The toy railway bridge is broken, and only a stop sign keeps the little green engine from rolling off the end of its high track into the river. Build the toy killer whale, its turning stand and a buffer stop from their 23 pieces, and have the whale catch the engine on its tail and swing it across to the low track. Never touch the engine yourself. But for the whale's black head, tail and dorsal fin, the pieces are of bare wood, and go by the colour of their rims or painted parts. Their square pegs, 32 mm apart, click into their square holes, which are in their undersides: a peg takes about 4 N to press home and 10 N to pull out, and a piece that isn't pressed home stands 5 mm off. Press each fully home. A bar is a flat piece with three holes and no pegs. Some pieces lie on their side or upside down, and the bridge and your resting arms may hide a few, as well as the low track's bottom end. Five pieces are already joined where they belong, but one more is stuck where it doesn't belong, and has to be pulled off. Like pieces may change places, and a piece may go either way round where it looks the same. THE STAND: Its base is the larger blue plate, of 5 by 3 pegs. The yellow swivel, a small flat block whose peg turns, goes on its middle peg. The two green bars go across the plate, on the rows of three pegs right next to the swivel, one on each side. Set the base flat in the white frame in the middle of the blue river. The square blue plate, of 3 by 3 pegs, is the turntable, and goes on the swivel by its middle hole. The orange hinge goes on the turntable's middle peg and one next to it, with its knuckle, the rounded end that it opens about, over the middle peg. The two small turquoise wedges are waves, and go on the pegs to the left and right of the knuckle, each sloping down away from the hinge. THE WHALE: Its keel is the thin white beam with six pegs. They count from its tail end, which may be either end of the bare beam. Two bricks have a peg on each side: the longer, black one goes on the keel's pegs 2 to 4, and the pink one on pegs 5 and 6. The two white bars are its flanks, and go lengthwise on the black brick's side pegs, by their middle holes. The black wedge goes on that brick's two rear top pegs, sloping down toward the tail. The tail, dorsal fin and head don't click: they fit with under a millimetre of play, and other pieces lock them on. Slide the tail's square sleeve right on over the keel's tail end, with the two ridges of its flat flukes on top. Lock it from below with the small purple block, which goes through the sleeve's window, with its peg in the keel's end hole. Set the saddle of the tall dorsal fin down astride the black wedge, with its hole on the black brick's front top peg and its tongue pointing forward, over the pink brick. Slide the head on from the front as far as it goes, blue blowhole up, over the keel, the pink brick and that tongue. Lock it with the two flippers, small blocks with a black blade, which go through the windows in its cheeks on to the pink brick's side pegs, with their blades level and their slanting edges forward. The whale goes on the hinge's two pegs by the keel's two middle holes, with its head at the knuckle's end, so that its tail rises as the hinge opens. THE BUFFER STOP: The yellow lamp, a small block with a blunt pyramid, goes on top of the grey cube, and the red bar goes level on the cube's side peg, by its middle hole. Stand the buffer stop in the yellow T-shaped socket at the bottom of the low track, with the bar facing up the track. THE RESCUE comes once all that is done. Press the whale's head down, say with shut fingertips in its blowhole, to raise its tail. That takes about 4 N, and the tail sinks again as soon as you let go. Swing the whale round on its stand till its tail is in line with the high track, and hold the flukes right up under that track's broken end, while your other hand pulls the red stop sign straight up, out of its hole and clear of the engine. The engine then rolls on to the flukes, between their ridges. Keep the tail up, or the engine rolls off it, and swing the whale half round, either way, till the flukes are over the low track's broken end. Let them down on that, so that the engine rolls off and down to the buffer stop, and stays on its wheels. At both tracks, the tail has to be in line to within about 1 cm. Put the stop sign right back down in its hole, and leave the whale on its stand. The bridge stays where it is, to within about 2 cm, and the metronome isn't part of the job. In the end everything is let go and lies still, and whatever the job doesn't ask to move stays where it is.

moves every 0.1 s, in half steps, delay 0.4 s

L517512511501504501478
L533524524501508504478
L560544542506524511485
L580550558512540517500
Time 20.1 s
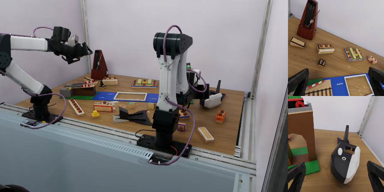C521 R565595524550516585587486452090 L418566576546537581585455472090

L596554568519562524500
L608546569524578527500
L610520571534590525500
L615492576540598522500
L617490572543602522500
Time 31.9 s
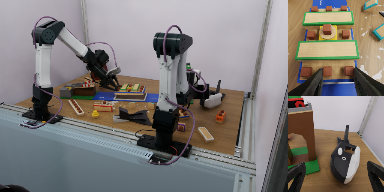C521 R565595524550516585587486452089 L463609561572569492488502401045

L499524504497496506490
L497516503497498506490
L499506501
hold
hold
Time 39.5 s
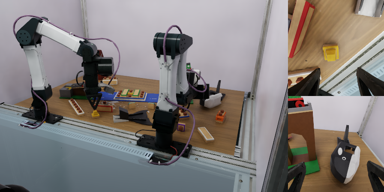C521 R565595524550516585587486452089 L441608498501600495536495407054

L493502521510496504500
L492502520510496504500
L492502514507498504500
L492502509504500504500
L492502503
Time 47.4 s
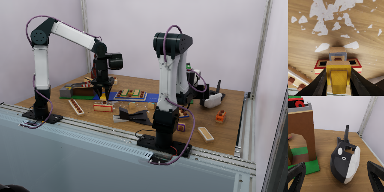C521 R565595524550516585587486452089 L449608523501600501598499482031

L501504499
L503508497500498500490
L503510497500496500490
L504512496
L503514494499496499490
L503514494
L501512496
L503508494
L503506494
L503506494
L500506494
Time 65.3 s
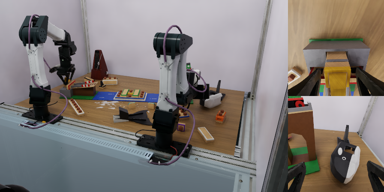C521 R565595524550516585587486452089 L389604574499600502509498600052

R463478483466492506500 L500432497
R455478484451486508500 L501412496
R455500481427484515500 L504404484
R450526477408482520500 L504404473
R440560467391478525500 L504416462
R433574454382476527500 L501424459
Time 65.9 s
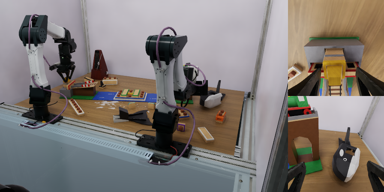C521 R562589522548519586588484455089 L389599575499600503509497600052

R430574443380476526500 L500444463
R431572439380476526500 L497462472
R434580430381476524500 L495478479
R437576424384476521500 L496484484
R441566423390476518500 L497484489
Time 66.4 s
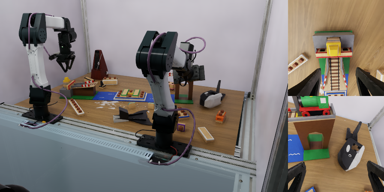C521 R555582524538549578593476471089 L390586575499600503510497599052

R442556424394476517500 L497484492
R447550426401476515500 L498484493
R452546426408478514500 L499486496
R459544424418480512500 L499492499
R467538428425482511500
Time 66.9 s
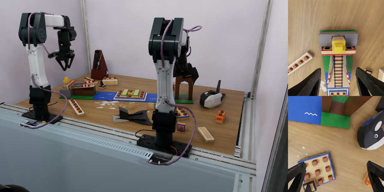C521 R544592520517593534598481503089 L390583572498600501510500600052

R477536435442486508500
R485536444456488505500
R492520451470492502500
R494510458479494502500
R494506458480494500500
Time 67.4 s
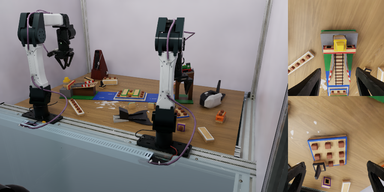C521 R537601515508600494598494519089 L390581571499600502510498600052

R492506459480496500500
R494504460480496500500
R494504463482496502500
R492504465483496500500
R494504472486498500500
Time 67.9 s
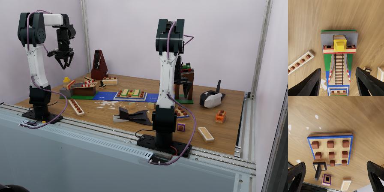C521 R536605513506599484597497523089 L390581571499600502510498600052

R496502482490498502500
R500500492
hold
hold
hold
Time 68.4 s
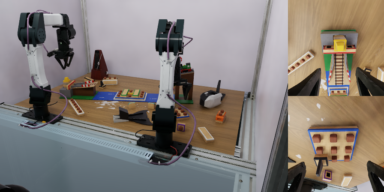C521 R536605509507597478597499524089 L390581571499600502510498600052

R501500504
R501500504
R501500504
R501500504
R500500503
R499498504
R499498504
R501512499
R503526494500502500500
R504542490
R504546490
R506542494
R506536500
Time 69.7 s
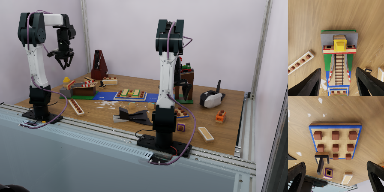C521 R535606508506597476597500525089 L390581571498600501510499600052

R504530501
R506528500
R504526499
R504520499
R504520499
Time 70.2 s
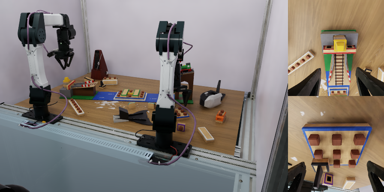C521 R536612505506597475597501525089 L390581571498600501510499600052

R504520499
R503520497
R503516497
R503512497
R503508500
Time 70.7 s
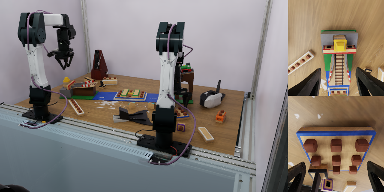C521 R536616505506597476597500525089 L390581571498600501510499600052

R503508497
R503506497
R503506497
R503504497
hold
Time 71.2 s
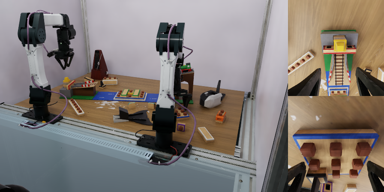C521 R536617505506597476597500525089 L390581571498600501510499600052

hold
hold
hold
R500500500500500500475
R500500500500500500475
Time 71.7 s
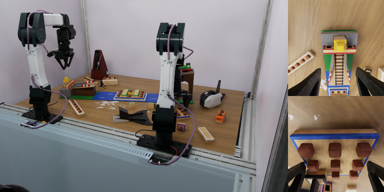C521 R536618505506597476597500524089 L390581571498600501510499600052

R500500500500500500483
R500500500500500500488
R499500499500500500488
R500500500500500500488
R499482499 L518492490506504497471
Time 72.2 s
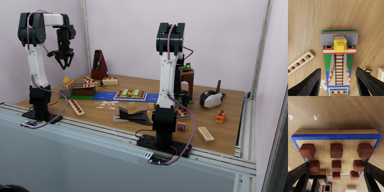C521 R536618505506597476597500525077 L390581571498600501510499600052

R499464499 L538482481510508493471
R492436503501502501490 L563470470527516481481
R486410509504506504490 L579460459539522471500
R464394532520520511490 L586454452553528457500
R440390545533534521490 L593452459560532450500
R417398551543548531490 L596456471566536444500
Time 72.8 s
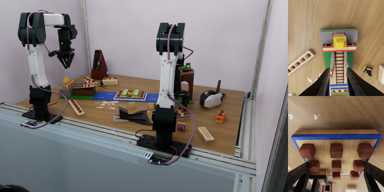C521 R536618504506597475597501525077 L393580571499600503513497599024

R403406556550556538490 L602458479569542441500
R400416562554562542490 L602456485571546441500
R402422569560566545490 L603450489574548441500
R406430570561566546490 L605442490577548438500
R409434570561566549490 L606434489580550438500
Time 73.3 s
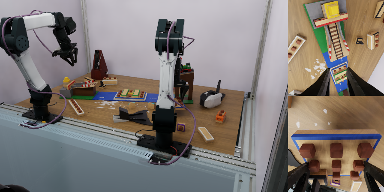C521 R531605510497599486599505512077 L406573560523592533527461588024

R413432577564566549490 L609428486581550437500
R419428583567564549490 L610418482583550438500
R419422589571566550490 L611410480581548440500
R422414594576568551490 L607402479580546441500
R422406597578570554490 L603404483573538445500
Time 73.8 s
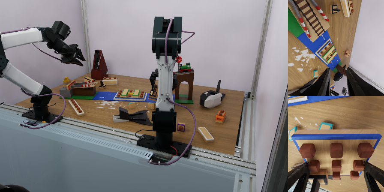C521 R518597516480597515596522483077 L420571554555565552528427562024

R428396603581572554490 L599404485567534448500
R433386605586576553490 L586414495552524458500
R438376607588580555490 L572426506541514467500
R439368605591582555490 L541434507531506474500
R445358603593584560490 L517442503527502478500
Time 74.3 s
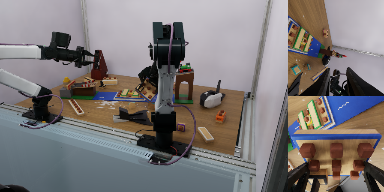C521 R502594524474580554575552460077 L440564550584522549514403520024

R448360602593586560490 L500440497522502480500
R450362594591586561490 L497448497520502483500
R454360584588582561490 L497458494515502487500
R453342580588578561490 L497462494515502487500
R456328574586568561490 L497466494513502490500
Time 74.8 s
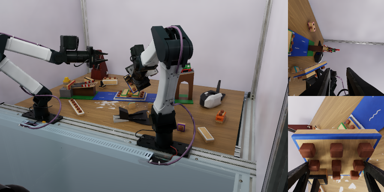C521 R487587537488551585547579460077 L452561550590509543506400508024

R458336563578560557490 L499474496511502491500
R467362546560546547490 L500488497506502494500
R471386533546532536490
R483410514533520529490 L500508500
R492426506527512524490 L500514500
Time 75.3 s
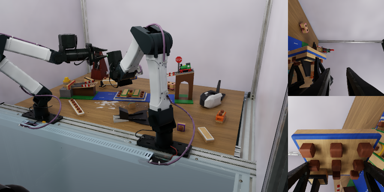C521 R474579551518518597520596478077 L452556550590501544501400502024

R494440500520506520490 L500516500496500504500
R492446500519504518490 L500514500
R490448502517502517490 L500510500
R487448502517500517490 L500508500
R487454502516500515490 L500508500
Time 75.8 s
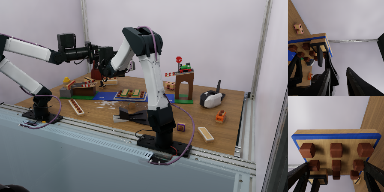C521 R471569557532505595508599492077 L451554550590497544498400499024

R492468500511498511490 L500508500
R496482499507500507490 L500508500
R500494500 L500506500
hold
hold
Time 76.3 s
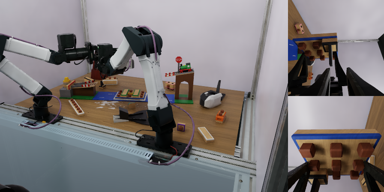C521 R470565557534502594503600497077 L451554550590498544498400499024

hold
hold
hold
L511496508501500501500
L521496515
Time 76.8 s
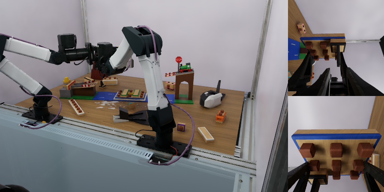C521 R470562557534500594499600501077 L451555550590499544499400500024

L533494521
L537480522506500500500
L534460517511500494500
L528442514514500489500
L524444512515500487500
L523450514513500490500
L521454512513498490500
L523452511511498489500
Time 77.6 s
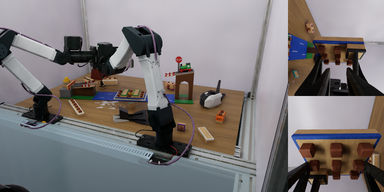C521 R470562557534500594499600501077 L456562553590508543506400505024

L524452512511500489500
L520452511511498489500
L514452511511498489500
L509452506511498489500
L509452506511500489500
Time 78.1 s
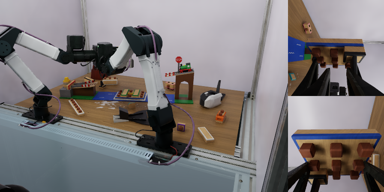C521 R470562557534499594499600501077 L459561554590507543506400504024

L509452506511500489500
L509452506511500489500
L507454504511500489500
R501504499 L506456503511500489500
R499508499 L501460501510500490500
R499510499496498496490 L501464501508500491500
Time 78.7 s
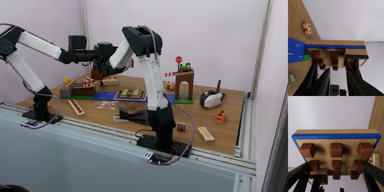C521 R470562557534499594499600501077 L461561555590507543506400504024

R497512497494498494490 L500468500508498491500
R497512497494498494490 L499470501506498491500
R497514497493498493490 L499474501506498491500
R496516499493498493490 L499476501504500493500
R496516499493498493490 L499478501504500493500
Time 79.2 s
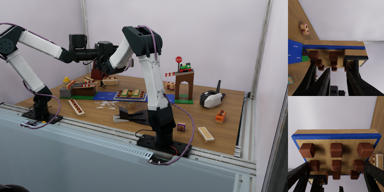C521 R470561557535498594497600503077 L461559556590505543505400502024

R496518499493498493490 L499480501503500494500
R496518499493498493490 L499482499503500494500
R496516499494498494490 L499484499
R496516499494498494490 L499484499
R496516499494498494490 L499484499
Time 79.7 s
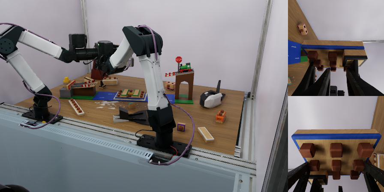C521 R470560557535498594496600504077 L462558556590504543504400501024

R497516500494498494490 L499484499
R497516500494498494490 L499486499
R497516500494498494490 L500486500
R497516500496498496490 L500486500
R497516500496498496490 L500486500
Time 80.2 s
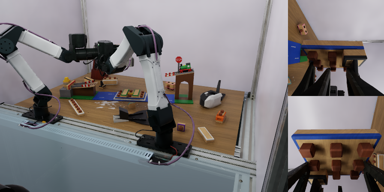C521 R470560557535498594496600504077 L462558555590504543504400501023

R497516500496498496490 L499486501
R497516500496498496490 L499486501
R497516500496498496490 L499486501
R497516500496498496490 L500486500
R496516501496498496490 L500486500
R496516501496498496490 L499488499
R496518501496498496490 L499488499
R496518501494498494490 L499490501
R496518501494498494490 L497490500
R496518501494498494490 L497490500
R496518501494498494490 L499490501
R496518501494498494490 L500490500
R496520501494498494490 L500492500
R496520501494498494490 L500492500
R496520501494498494490 L500492500
R496520501494498494490 L500492500
R496520501494498494490 L500492500
R496520501494498494490 L500492500
R496520501494498494490 L500492500
R496520501494498494490 L500492500
R496520501494498494490 L500492500
R496520501494498494490 L500492500503500497477
R496522501494498494490 L500494500503500497477
R497518500496500496490 L500500500501500499488
R497516500 L500512500
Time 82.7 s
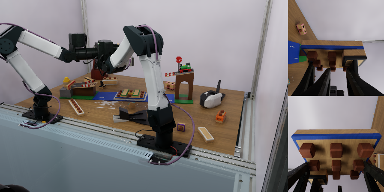C521 R470559557535498594496600504077 L462557555591503542503400501023

R497516500 L500512500
R499516501 L500512500
R533520504496514496490 L501504490501504499500
R568522505494530497490 L503496480503510497500
R600526503494544497490 L502488472507514496500
R629528503494556497490 L502480463510516493500
R636528498494560497490 L502476463510512490500
R629528494496558499490 L502476463510510490500
R589504492506544506490 L504512470506510500500
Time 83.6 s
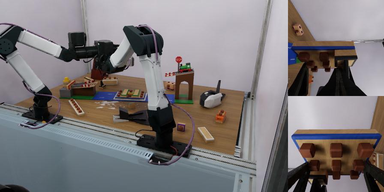C521 R471560557535498594497600503077 L462554555590500543501400499000

R558460492521530515490 L515578490495510517500
R538440492530522521490 L526622508483502531500
R534438494531520522490 L530640515476496538500
R532436495531520522490 L533652515476498541500
R532436495531520522490 L533656515479500541500
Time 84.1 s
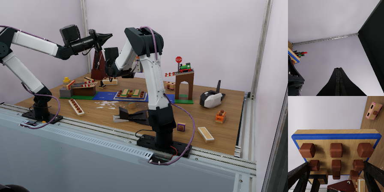C521 R486572557554506584509599487077 L459533549588472537477404482000

R443432498530480524490 L534662517478500546500
R350426499529440525490 L536666518472500548500
R356428502527440524490 L537664519471500550500
R385430503526450522490 L537664519470500551500
R451432508524474521490 L538664518470502551500
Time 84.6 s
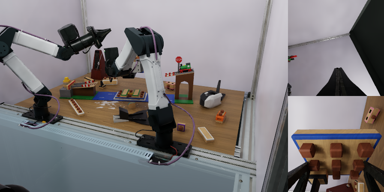C521 R488571557557506582509599487077 L458528548585462536469408476000

R490432513524490521490 L537666517471502553500
R496432510524494521490 L537666517472502551500
R493432507523496520490 L536660515471502550500
R494436506521496518490 L531638514474502544500
R497444503519498515490 L523602508479502536500
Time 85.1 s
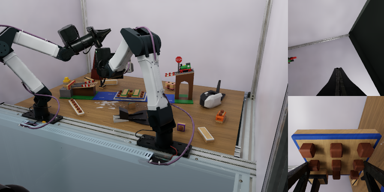C521 R470571556535506593508599490077 L458528549585462537469408476000

R500462500514498511490 L513568507485502527500
R500484500509500506490 L507550504488502521500
R500494500 L507548504487500519500
R499496499 L509548503487502519500
L510548504487502519500
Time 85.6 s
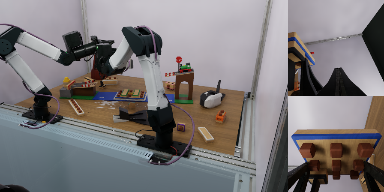C521 R469564557533502594502600498077 L461542550589476539482403483000

L509548506487500519500
L510546504489502517500
L510544504487502516500
L509542506489500514500
L510542504489500514500
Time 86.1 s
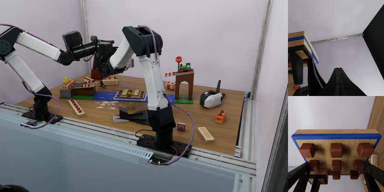C521 R470563557534500594501600499077 L461542550589477539482403483000

L507540504490500513500
R496496499 L506534506492500511500
R494492500 L504526504494500509500
R494490500 L503522503493500507500
R494490500 L504522501494500506500
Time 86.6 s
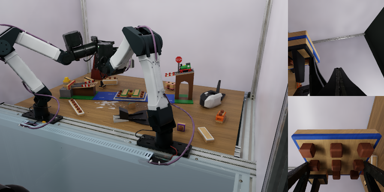C521 R470563557534500594502600499077 L461544550590479539484403484000

R494490500 L503522500494500506500
R494492500 L503524503494500506500
R494492500 L500520503494500506500
R494492500 L500522503494498506500
R494492500 L503520500494500506500
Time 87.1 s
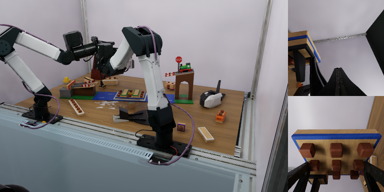C521 R471564557535500594502600499077 L461544550590480539485402485000

R496492501 L504524501494500506500
R496494501 L501524504494498506500
R497494500 L501522504494498506500
R497494500 L500522503494500506500
R497494500 L501522504494498506500
R497494500 L501522504494498506500
R497496500 L501522501494500506500
R497496500 L501522504494498506500
R499496501 L501522504494498506500
R499496501 L503522503494500506500
R499496501 L501522504494498506500
R499496501 L501522504494498506500
R499496501 L501522501494500506540
R499496501 L501522504494498506540
R499494501 L501528504494498509540
R497492500 L509556508489498514523
R497492500 L509560511487498516519
R496490499 L510568513486498520509
